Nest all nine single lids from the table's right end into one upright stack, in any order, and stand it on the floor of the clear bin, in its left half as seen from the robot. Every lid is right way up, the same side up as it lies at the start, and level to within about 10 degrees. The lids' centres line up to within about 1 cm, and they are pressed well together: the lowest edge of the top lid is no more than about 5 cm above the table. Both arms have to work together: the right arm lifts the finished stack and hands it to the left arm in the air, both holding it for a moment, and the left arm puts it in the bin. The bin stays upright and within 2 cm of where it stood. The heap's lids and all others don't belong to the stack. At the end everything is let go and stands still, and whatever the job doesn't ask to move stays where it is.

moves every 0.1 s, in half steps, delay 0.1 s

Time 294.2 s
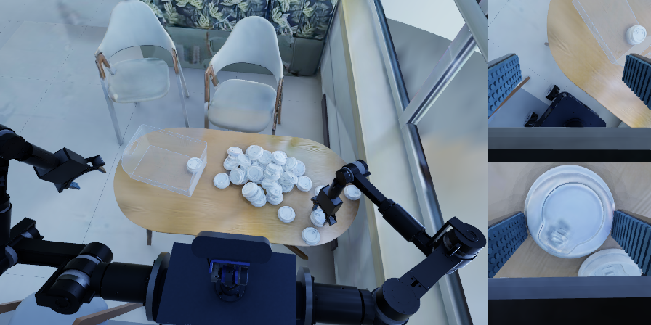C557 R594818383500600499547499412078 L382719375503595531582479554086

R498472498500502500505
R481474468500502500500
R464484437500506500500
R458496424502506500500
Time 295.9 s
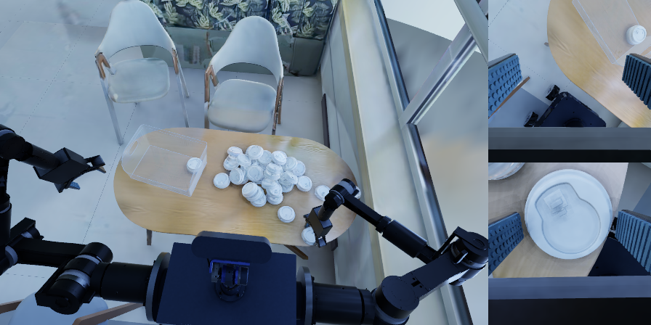C557 R583823362500600499533499405076 L382719375503595531582479554086

R500502500500500500493
R500500500500500500495
R500500500500500500493
R500500500500500500495
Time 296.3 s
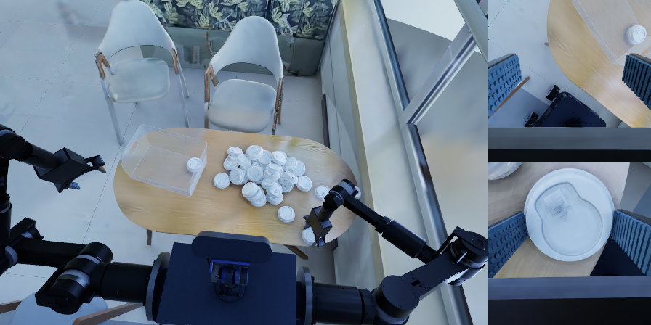C557 R583823362500600499533499405073 L382719375503595531582479554086

R500480500500498500495
R500458500500498500507
R515440527500496500500
R529430549500492500500
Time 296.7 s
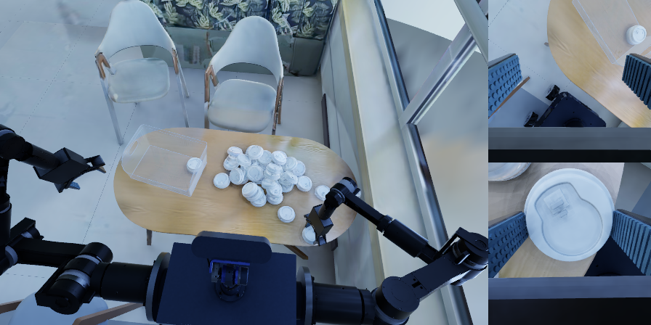C557 R583816364499600499535499406072 L382719375503595531582479554086

R548452582500492500500
R558480601500492500500
R544516576500494500500
R522540544500494500500
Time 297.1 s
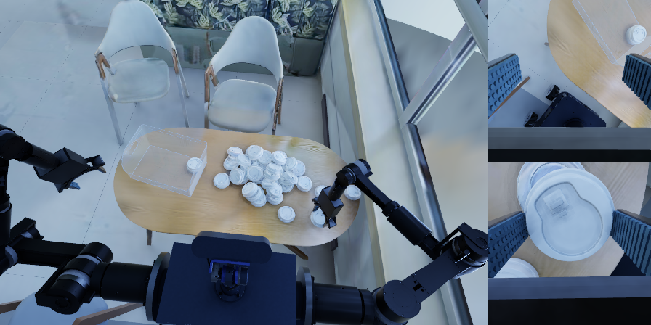C557 R595811382500600499540499408072 L382719375503595531582479554086

R508540517
R502532504
R500516498
R500504498
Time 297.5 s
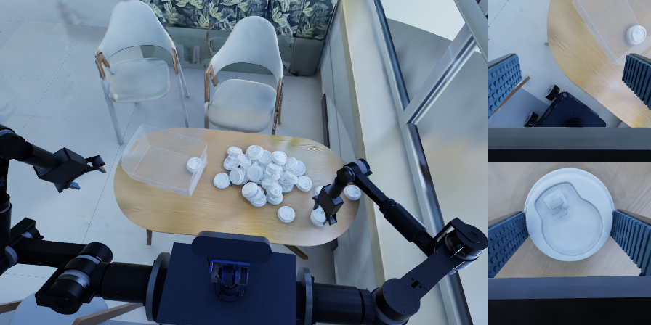C557 R595817383500600499542499409072 L382719375503595531582479554086

hold
hold
R500500500500500500514
R500500500500500500512
R500484504500502500510
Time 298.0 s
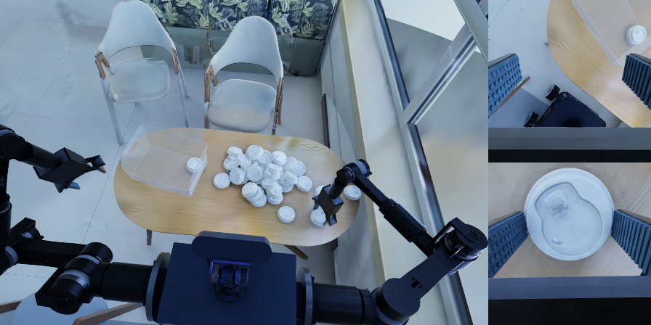C557 R595817383500600499542499409078 L382719375503595531582479554086

R501470506500502500506
R510476541500506500500
R521486574500510500500
R525498592500512500500
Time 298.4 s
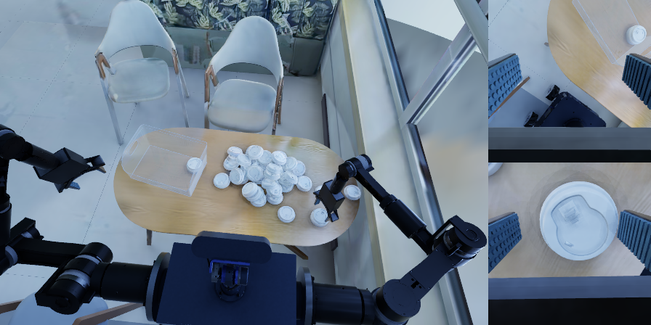C557 R598813391500600499538499407081 L382719375503595531582479554086

R526506600500514500500
R524510598502514500500
R521508592502512500500
R515506567500510500500
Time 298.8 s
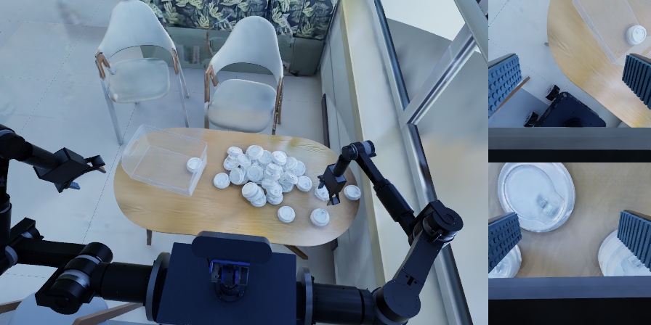C557 R604815411500600499529499404081 L382719375503595531582479554086

R506504544500510500500
R500502520
R501500506
hold
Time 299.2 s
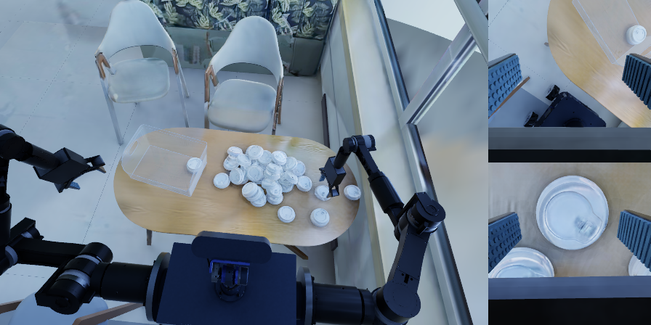C557 R605816417500600499524499403081 L382719375503595531582479554086

hold
R500516496500506500500
R499532494500514500500
R499538494498512500495
R500536498500508500495
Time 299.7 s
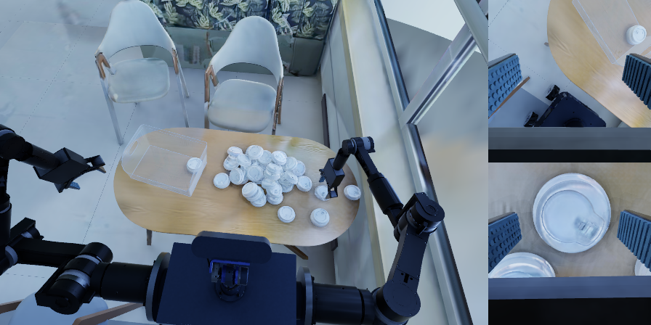C557 R605820417500600499518499402081 L382719375503595531582479554086

R498520498500504500495
R500506498500500500493
R500502500500500500493
R500500500500500500495
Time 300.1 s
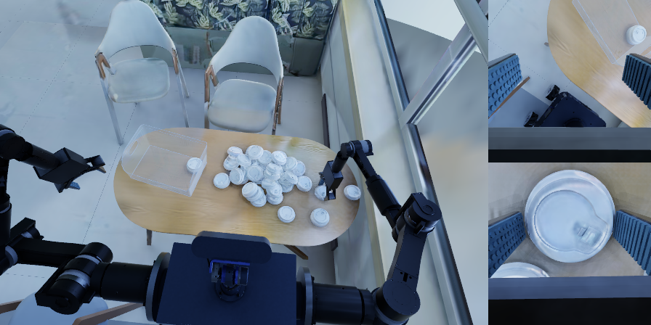C557 R605823416500600499516499401074 L382719375503595531582479554086

R500500500500500500493
R500500500500500500495
R500482500500502500495
R500466500500504500507
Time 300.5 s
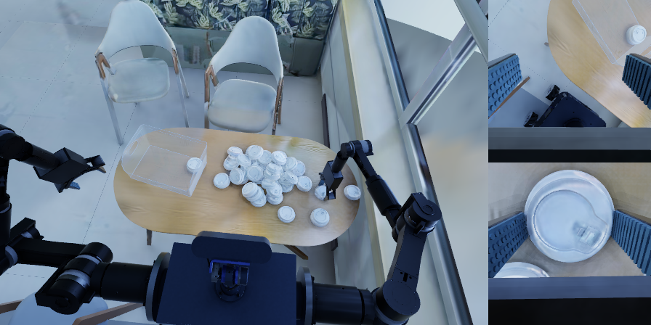C557 R605822416500600499516499401073 L382719375503595531582479554086

R491452469500510500500
R482446437500516500500
R479458414500518500500
R476472398500520500500
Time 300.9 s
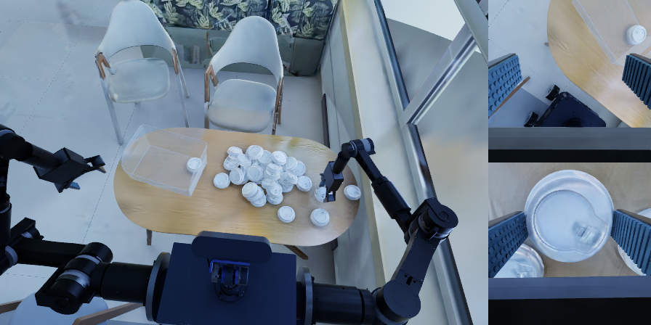C557 R600812405500600499504499400073 L382719375503595531582479554086

R475480394500520500500
R476482396500522500500
R483508431500516500500
R492536465500510500500
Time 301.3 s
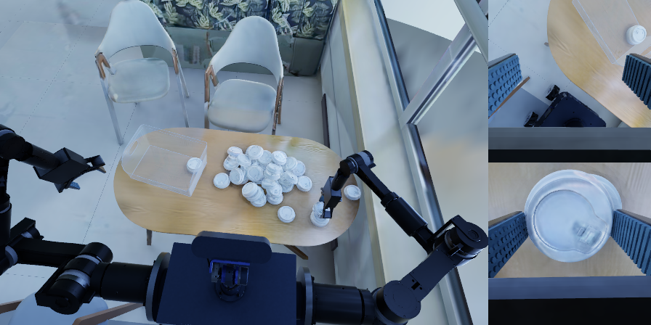C557 R595810385500600499490499400073 L382719375503595531582479554086

R497538486500506500500
R499528494
R500514500
R500504500
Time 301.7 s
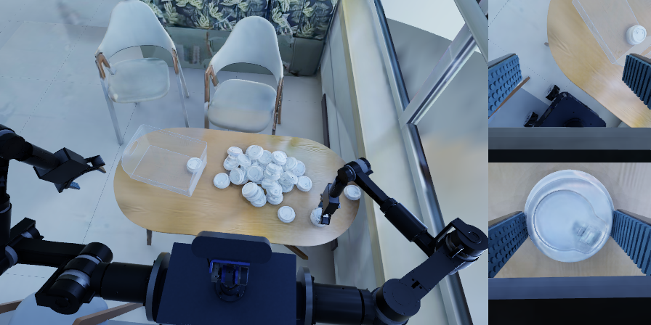C557 R595816384500600499487499401073 L382719375503595531582479554086

hold
hold
R500500500500500500514
R500500500500500500512
R504482504500500500510
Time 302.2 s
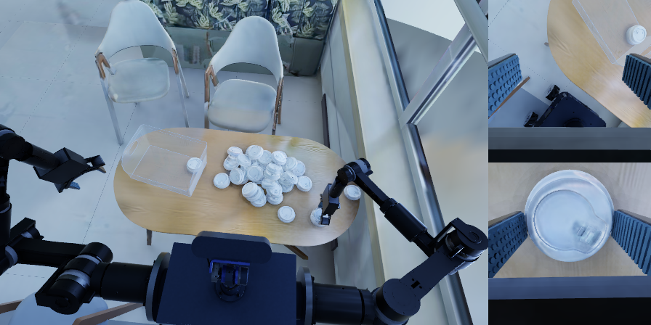C557 R595816384500600499487499401078 L382719375503595531582479554086

R511464507500500498505
R548474535500500496500
R581494562499498494500
R595504571501500492500
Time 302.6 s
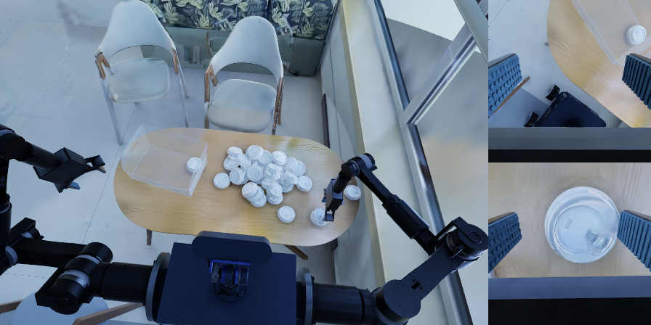C557 R605812391502600499488499401081 L382719375503595531582479554086

R597508571501500492500
R598510573499500492500
R596510573499500492500
R591510571501498492500
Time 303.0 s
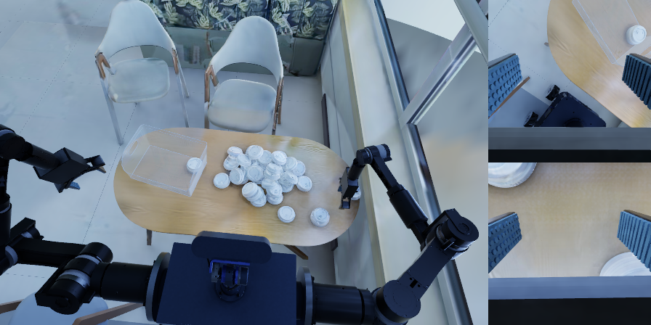C557 R625814405508600498489499401081 L382719375503595531582479554086

R591510571501498492500
R568506554499500492500
R542504534499500494500
R516502517
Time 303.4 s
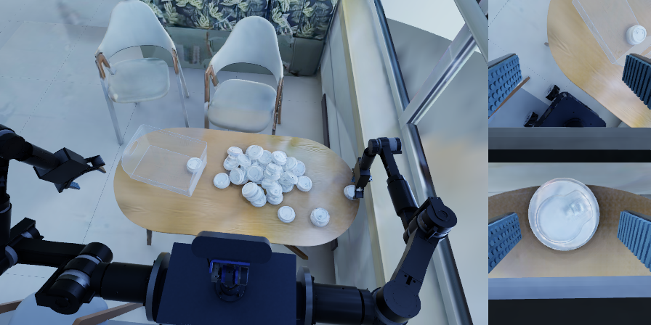C557 R640815417514599499490500400081 L382719375503595531582479554086

R505502506
hold
hold
hold
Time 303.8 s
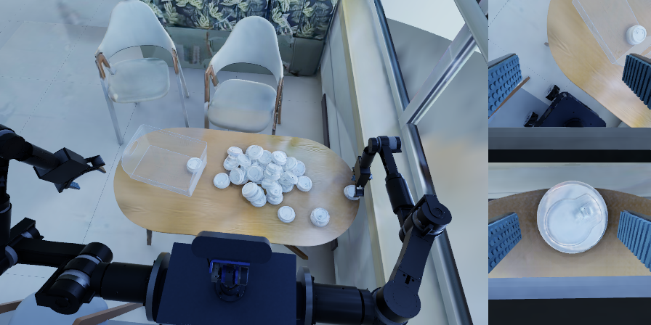C557 R641815418514599499490500401081 L382719375503595531582479554086

hold
R500516496
R499530494498500496500
R500536496498500496495
R498536498498500498495
R500522498498502500495
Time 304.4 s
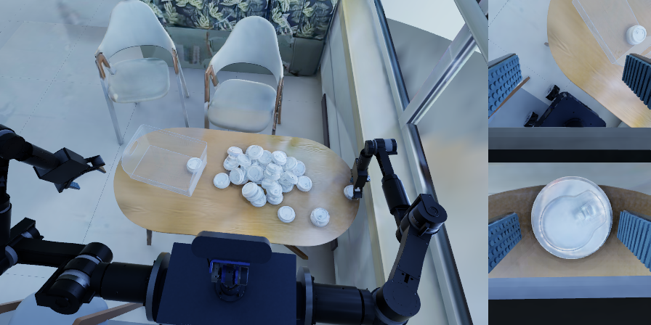C557 R641822417516599498490500401079 L382719375503595531582479554086

R498508500500500500493
R498500500500500500493
R500500500500500500495
R500500500500500500493
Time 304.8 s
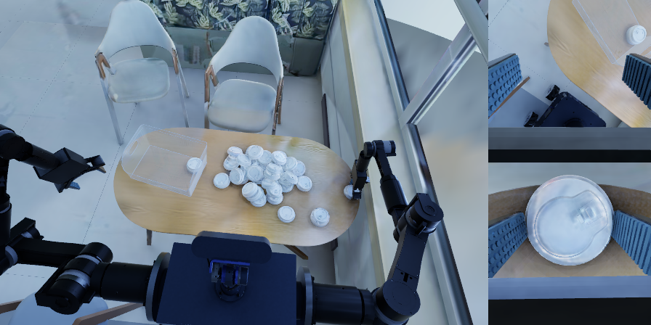C557 R641823417516599498490500401073 L382719375503595531582479554086

R502500500500500500495
R498480498500500500495
R496458496500500500507
R461452472
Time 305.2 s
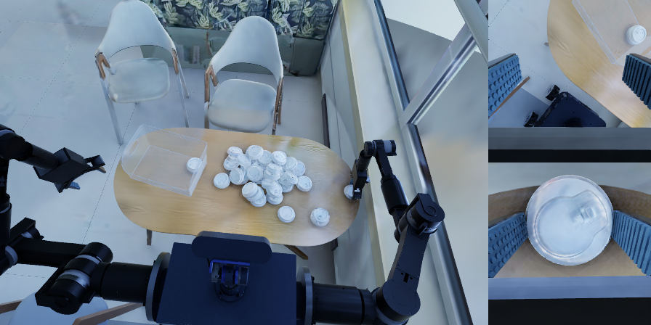C557 R641819417516599498490499401073 L382719375503595531582479554086

R426456445
R411468430500500500500
R408476427
R404480425500502500500
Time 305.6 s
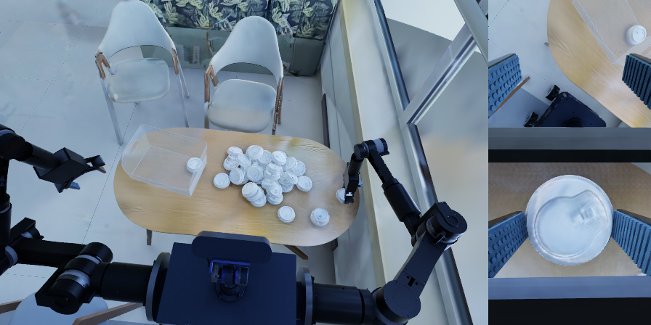C557 R622812404515599498488500401073 L382719375503595531582479554086

R404480425
R404480427
R404480427498500500500
R428506445
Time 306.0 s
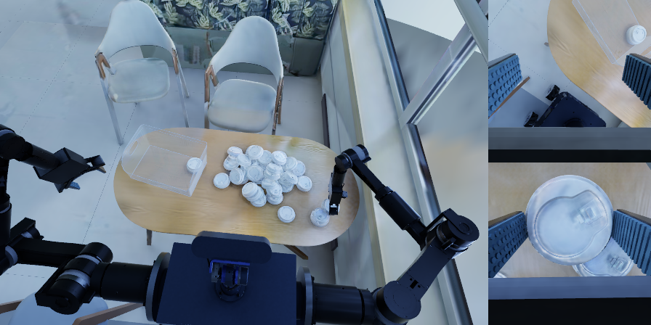C557 R602808388515599497486499401073 L382719375503595531582479554086

R452534467
R480538484
R495532494
R500518498
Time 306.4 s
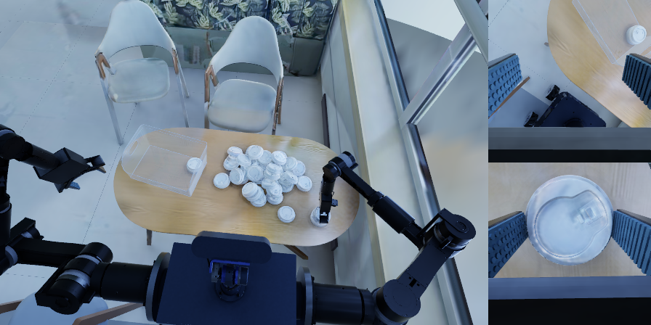C557 R596814384516599497487499401073 L382719375503595531582479554086

R500506498
hold
hold
R500500500500500500514
R500498500500502500512
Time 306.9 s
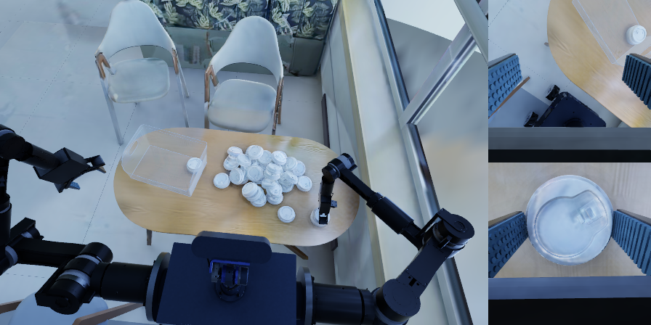C557 R596815383516599497487499401074 L382719375503595531582479554086

R496482500500502502510
R492466503500500502505
R453478511503502506500
R415494514503504508500
